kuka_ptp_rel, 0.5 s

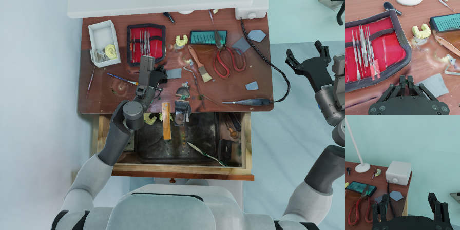R joints -6 18 30 -124 12 47 39, 467 -328 225, 93 26 -25, 27 -96 -1, 72. L joints -4 26 30 -109 -39 40 25, 495 114 24, 80 -22 -56, -26 -97 0, 5. Camera 170 -70 973, 15 14 -98, 2 -99 -14

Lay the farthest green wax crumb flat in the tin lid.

L: PTP_REL {A1 5.43, A2 -0.06, A3 -1.19, A4 -5.23, A5 0.55, A6 -1.63, A7 5.35}
L: GRIP(2.6)
